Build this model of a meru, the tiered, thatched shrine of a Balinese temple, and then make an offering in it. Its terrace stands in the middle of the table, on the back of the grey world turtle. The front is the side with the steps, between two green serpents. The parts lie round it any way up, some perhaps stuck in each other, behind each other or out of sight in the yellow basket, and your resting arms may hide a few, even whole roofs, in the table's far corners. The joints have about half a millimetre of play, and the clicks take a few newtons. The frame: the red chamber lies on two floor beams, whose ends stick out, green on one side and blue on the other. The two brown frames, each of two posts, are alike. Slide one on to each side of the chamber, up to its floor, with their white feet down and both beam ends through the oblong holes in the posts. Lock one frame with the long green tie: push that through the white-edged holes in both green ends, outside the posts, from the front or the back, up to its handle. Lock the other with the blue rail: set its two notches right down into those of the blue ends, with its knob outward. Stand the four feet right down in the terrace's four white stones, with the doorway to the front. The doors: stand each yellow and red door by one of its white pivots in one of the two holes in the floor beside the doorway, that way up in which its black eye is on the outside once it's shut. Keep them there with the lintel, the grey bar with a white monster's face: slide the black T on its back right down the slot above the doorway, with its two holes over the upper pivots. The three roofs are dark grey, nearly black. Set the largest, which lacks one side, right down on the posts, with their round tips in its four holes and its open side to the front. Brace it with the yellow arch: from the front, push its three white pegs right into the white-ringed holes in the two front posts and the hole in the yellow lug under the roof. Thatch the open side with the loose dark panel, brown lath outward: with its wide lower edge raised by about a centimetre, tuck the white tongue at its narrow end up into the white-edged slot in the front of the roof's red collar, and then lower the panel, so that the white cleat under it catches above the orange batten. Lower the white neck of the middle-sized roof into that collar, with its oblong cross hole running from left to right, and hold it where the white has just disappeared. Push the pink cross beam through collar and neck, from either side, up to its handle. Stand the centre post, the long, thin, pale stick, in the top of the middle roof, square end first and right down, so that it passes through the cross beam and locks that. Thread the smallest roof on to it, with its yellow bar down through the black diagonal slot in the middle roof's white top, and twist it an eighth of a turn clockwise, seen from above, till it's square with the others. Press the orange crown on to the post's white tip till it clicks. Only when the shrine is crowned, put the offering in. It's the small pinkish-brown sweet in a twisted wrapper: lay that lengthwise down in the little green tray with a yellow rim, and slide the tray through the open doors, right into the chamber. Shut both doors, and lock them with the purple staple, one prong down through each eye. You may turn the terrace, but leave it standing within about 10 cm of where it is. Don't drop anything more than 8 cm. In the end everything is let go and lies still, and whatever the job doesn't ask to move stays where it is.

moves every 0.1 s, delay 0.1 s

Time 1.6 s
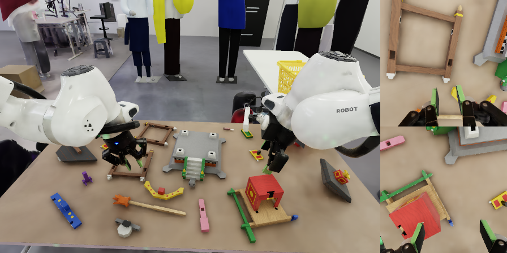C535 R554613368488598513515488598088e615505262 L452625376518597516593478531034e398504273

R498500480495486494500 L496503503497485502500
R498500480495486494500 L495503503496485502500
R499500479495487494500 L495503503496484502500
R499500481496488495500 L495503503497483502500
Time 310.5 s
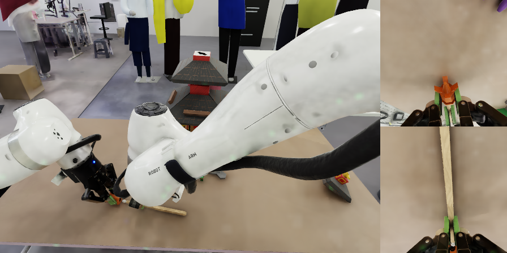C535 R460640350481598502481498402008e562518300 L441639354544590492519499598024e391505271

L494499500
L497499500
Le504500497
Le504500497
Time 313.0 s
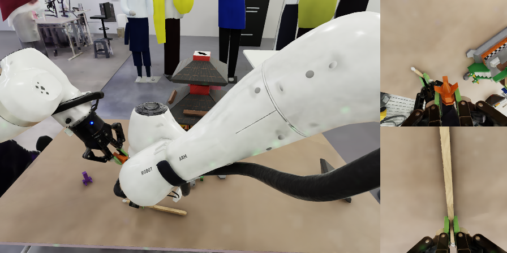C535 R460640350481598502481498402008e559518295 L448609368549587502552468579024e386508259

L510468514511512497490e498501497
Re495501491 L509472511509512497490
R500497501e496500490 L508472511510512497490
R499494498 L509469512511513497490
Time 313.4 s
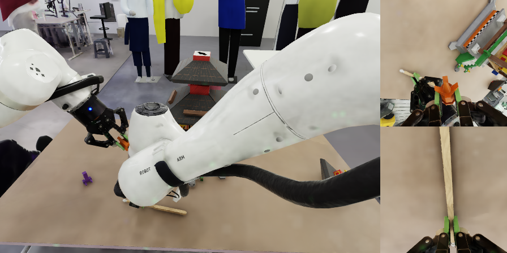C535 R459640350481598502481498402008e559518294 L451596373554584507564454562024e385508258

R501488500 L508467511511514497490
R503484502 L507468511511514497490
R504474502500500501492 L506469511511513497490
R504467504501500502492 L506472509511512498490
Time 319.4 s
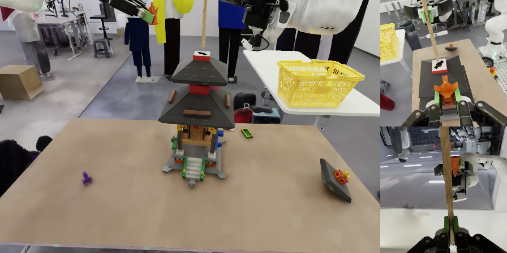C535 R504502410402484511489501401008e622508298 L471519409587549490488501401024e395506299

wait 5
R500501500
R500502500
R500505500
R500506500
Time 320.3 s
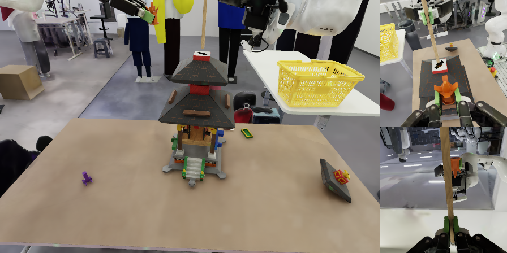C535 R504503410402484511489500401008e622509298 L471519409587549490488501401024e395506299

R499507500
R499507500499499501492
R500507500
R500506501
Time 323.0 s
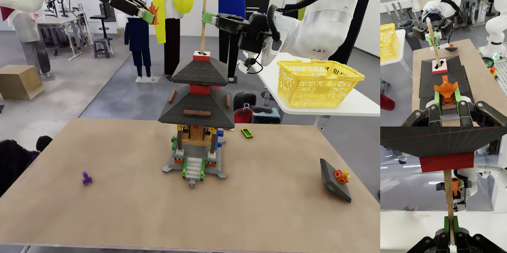C535 R503519410402483510489499401008e623509301 L471519409587549490488501401024e395506299

R500517500
R500517500
R500517500
R500514500
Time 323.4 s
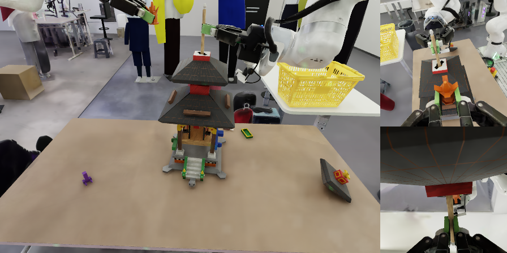C535 R503526410402483510490499401008e623510302 L471519409587549490488501401024e395506299

R499511500
R499508500
R500507500
R500506500
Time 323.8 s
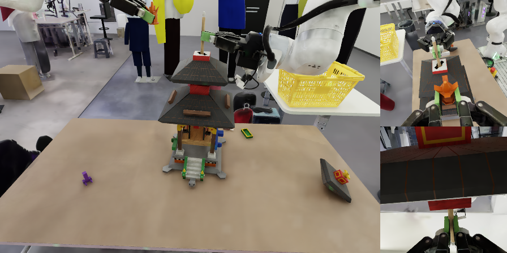C535 R503529410402483510490499401008e623510303 L471519409587549490488501401024e395506299

R500506500
R500506500
R500506500
R500506500
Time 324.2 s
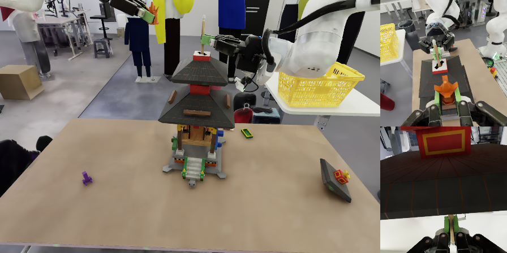C535 R503532410402483510489499401008e623510303 L471519409587549490488501401024e395506299

R500506500
R500506500
R500505500
R500505500
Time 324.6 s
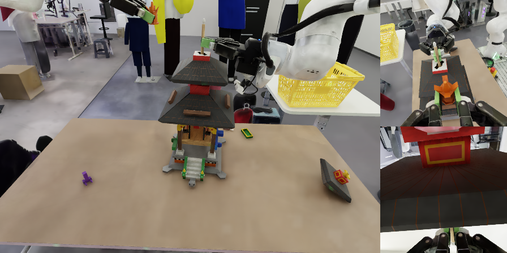C535 R503534410402483510489499401008e623510304 L471519409587549490488501401024e395506299

R500503500
R500502500
hold
hold
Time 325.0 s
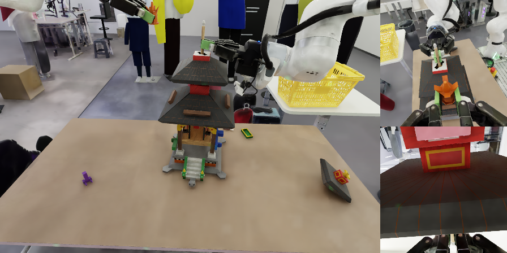C535 R503534410402483510489499401008e623511304 L471519409587549490488501401024e395506299

hold
R500501501501500500520
R500501500501500500520
R500500501500500500520
R499499500500500500510
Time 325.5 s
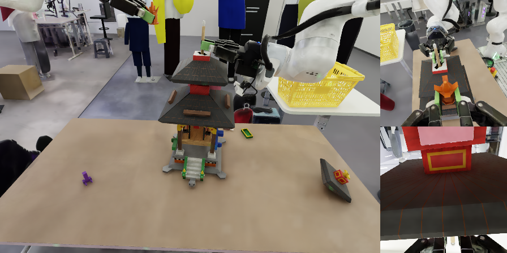C535 R503535410402483510490500401028e623511304 L471519409587549490488501401024e395506299

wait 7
R504501500
R507501499
R513502498
R514502496499499500500
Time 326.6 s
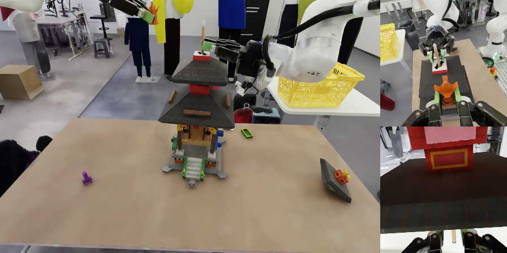C535 R505535410402483511489500401028e624511304 L471519409587549490488501401024e395506299

R514502496
R510502496
R506502496
R506501497
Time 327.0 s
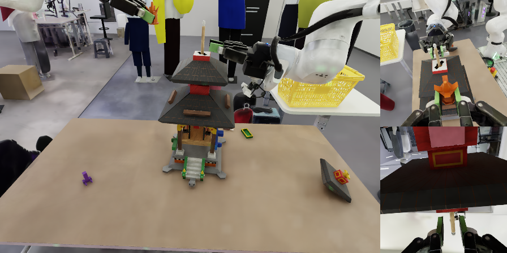C535 R510536410402483511489499401028e626511302 L471519409587549490488501401024e395506299

R507501497
R508501497
R507501497
R504500498
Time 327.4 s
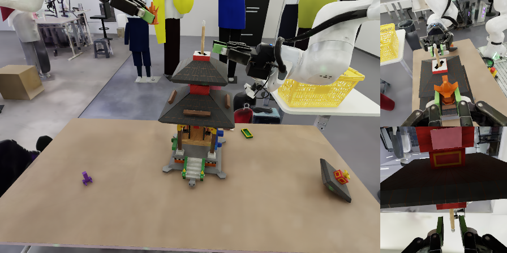C535 R512536409402483511489499401028e628511301 L471519409587549490488501401024e395506299

R502500498
R500500498
R501501498
R501500498
R501500498
hold
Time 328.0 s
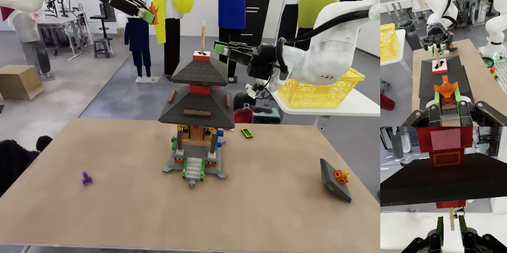C535 R513536409402483510490499401028e628511301 L471519409587549490488501401024e395506299

hold
hold
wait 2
R503503499499501498520
R506506498499501496520
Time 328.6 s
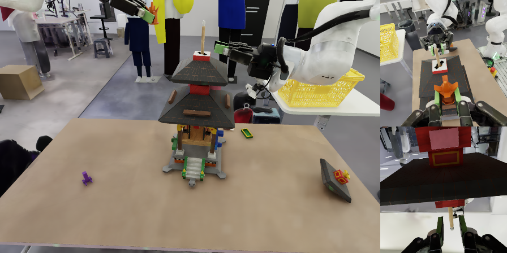C535 R513536409402484511490499401032e629511300 L471519409587549490488501401024e395506299

R513512495498501491516
R517516494497500487507
R521519492497500484500
R522520491497500483500
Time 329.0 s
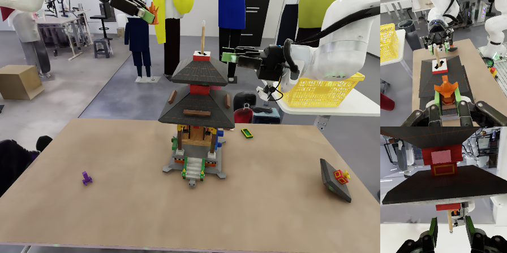C535 R520543406401500511489498401048e630510294 L471519409587549490488501401024e395506299

R522521491496501484500
R521518492496501485500
R521519492497501484500
R522521491496501483500
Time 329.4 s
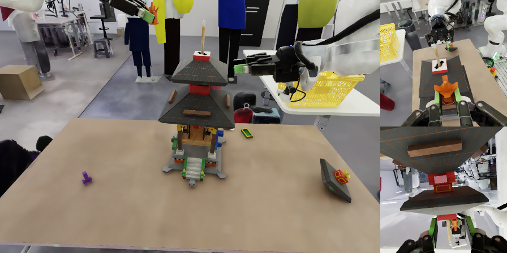C535 R529551403404524512487496401048e631509287 L471519409587549490488501401024e395506299

R523521491496501483500
R524521491496500483500
R524520491496500483500
R523521491496500483500
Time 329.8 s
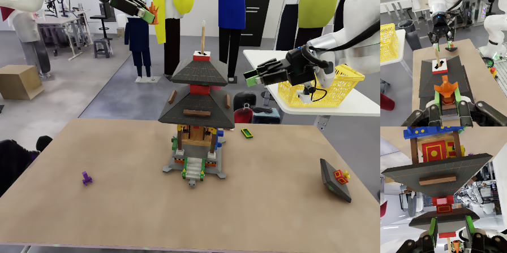C535 R539560400413548510485494401048e630508281 L471519409587549490488501401024e395506299

R523522491496501483500
R523522492496501483500
R523521492496501482500
R524521492496500482500
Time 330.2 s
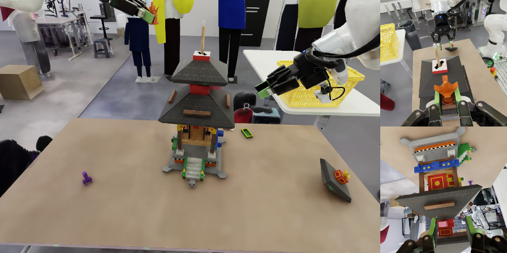C535 R549569396427568508482493402048e627507276 L471519409587549490488501401024e395506299

R523520492496500483500
R524520493496501483500
R523520493497501484500
R521519493497501484500
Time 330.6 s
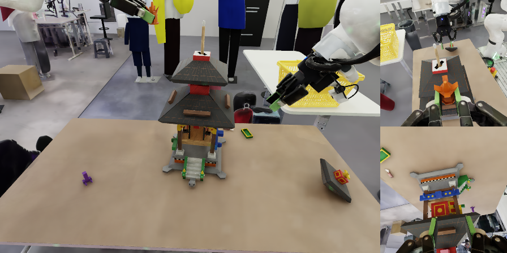C535 R559578392447584505480493402048e624506275 L471519409587549490488501401024e395506299

R522520492496500484500
R523520493496500483500
R524520493496501483500
R524520493496501483500
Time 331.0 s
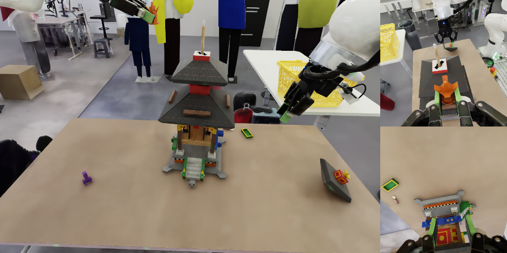C535 R569586389468595500478493403048e620505274 L471519409587549490488501401024e395506299

R523520492496501483500
R523520493497501483500
R523520492497500483500
R524520492496500484500
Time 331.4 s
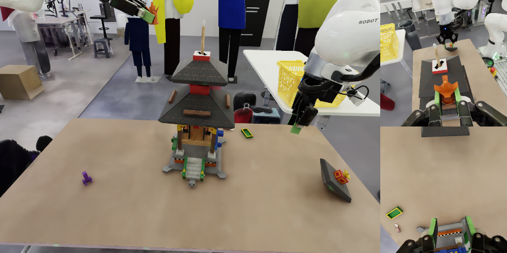C535 R579595385493600495476494403048e616504276 L471519409587549490488501401024e395506299

R524520493496501484500
R523520493496501483500
R523520492497500483500
R523519492497500483500
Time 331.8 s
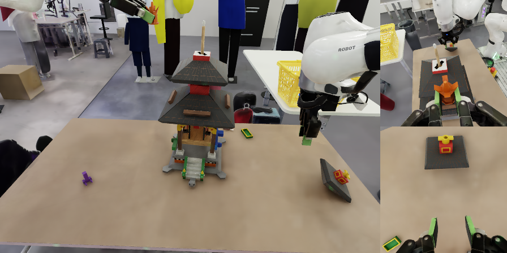C535 R590603382517598490473495404048e612503279 L471519409587549490488501401024e395506299

R524520493497501483500e483499511
R523520493496501483500e482499513
R521520493496501484500
R521518493497501485500
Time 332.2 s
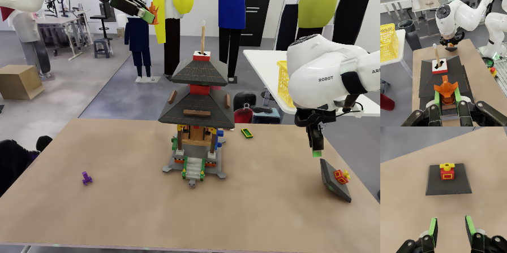C535 R600611378541590485471497404048e606503283 L471519409587549490488501401024e395506299

R520516493497500486500
R518515494497500487500
R514513496498500489500
R511510497498500492500
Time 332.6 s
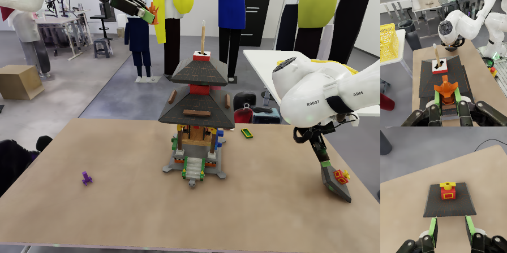C535 R608617376557580481471499404048e602504289 L471519409587549490488501401024e395506299

R509508497498500493500
R508507498499501494500
R505506499499500495500
R505505498499500496500
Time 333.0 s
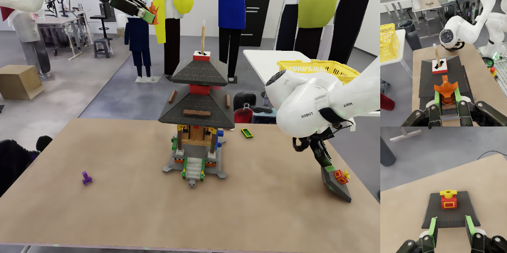C535 R611620374563575480470499404048e600504292 L471519409587549490488501401024e395506299

R504504499499500497500
R503505499499500497500
R504505499499500497500
R504504499499501496500
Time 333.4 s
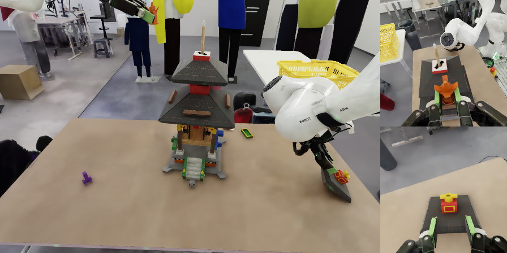C535 R613621374567571479470500404048e598505294 L471519409587549490488501401024e395506299

R502503499
hold
hold
hold
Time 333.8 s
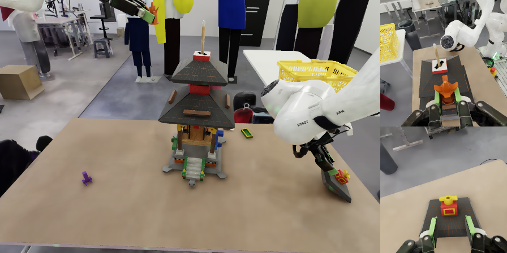C535 R614622373568570478470500405048e597505295 L471519409587549490488501401024e395506299

hold
R503503500
R506506499
R510510498
R511511499
R510509499
R507507499
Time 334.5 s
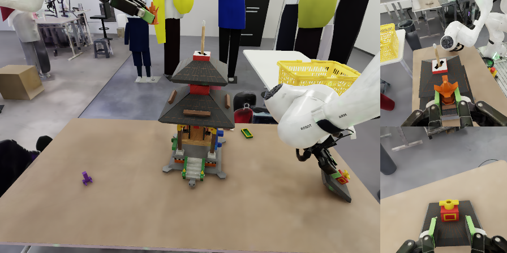C535 R618625373568570478469500405048e598505296 L471519409587549490488501401024e395506299

R505506499
R505506499
R506506499
R505506499
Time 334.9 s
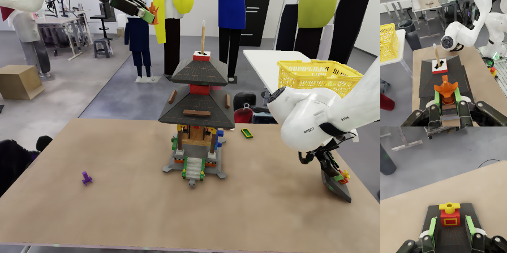C535 R620627372568570478469500405048e598506296 L471519409587549490488501401024e395506299

R504505500
R503504500
R502503500
R501502500
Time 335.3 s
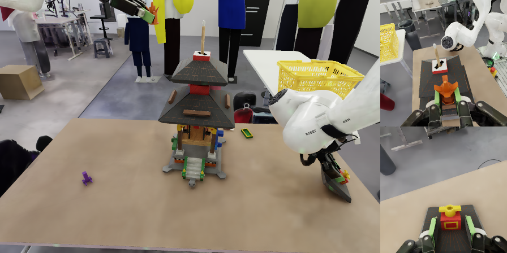C535 R621629372568570478469500405048e598506297 L471519409587549490488501401024e395506299

R500501500500499501460
R501501500500499501460
R501501500500500500460
R500500500500500500466
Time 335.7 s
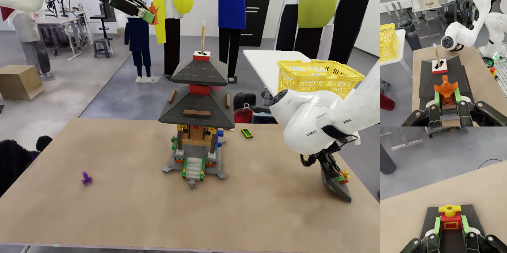C535 R621629372568570478470500405033e598506296 L471519409587549490488501401024e395506299

R499500500500500500468
R499500500500500500468
R500500500500500500468
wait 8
R500498500
R500495500
R500487500
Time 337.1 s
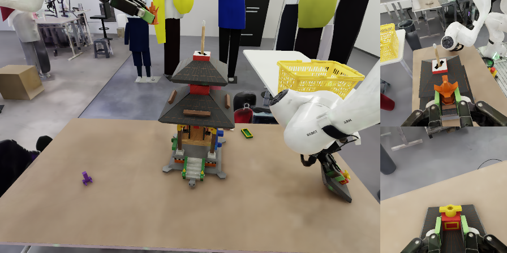C535 R621628372568570478470500405032e599505295 L471519409587549490488501401024e395506299

R499480500
R495471501499499503490
R492466502499499505490
R486457503498499509490
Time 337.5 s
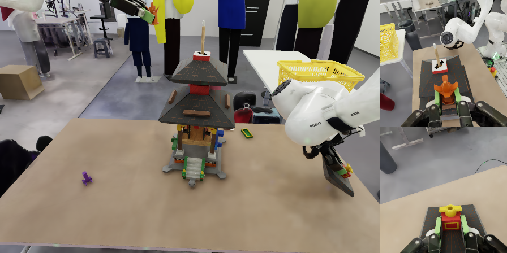C535 R620618373565573479471499404032e602504290 L471519409587549490488501401024e395506299

R481453504497498512490
R477451506497498514490
R478453506497498514490
R476454507497498514490
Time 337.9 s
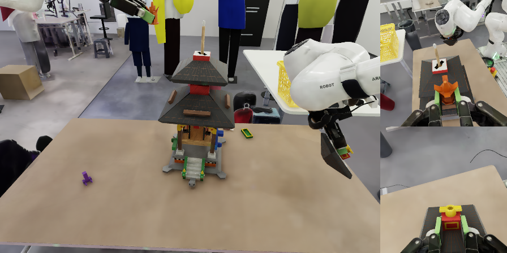C535 R612601375553582479475491404032e607503283 L471519409587549490488501401024e395506299

R475454508496498515490
R474453508496498516490
R474452508496498517490
R473453509496498517490
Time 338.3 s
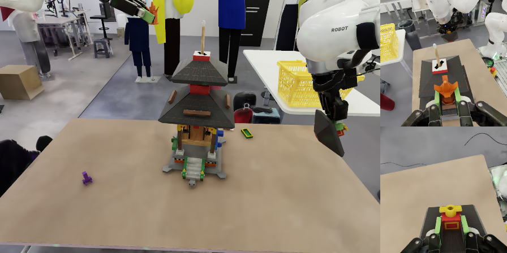C535 R600579379532592476482481403032e608503282 L471519409587549490488501401024e395506299

R472454509496498517490
R473457510496497517490
R473458510496497517490
R473459510496498517490
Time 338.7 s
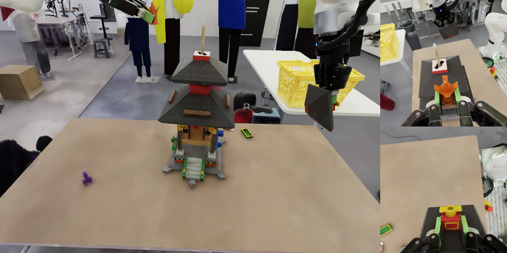C535 R588561383509596473492473404032e605504287 L471519409587549490488501401024e395506299

R472460510496497517490
R472461509496497517490
R473462510496497517490
R474465510496497517490
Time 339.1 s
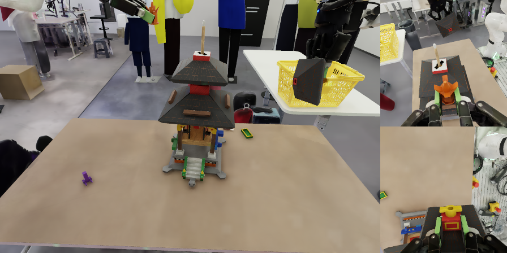C535 R578547386489594469501468405032e601505295 L471519409587549490488501401024e395506299

R474466510496497517490
R473468510496498517490
R473468510497498517490
R473471510497497517490
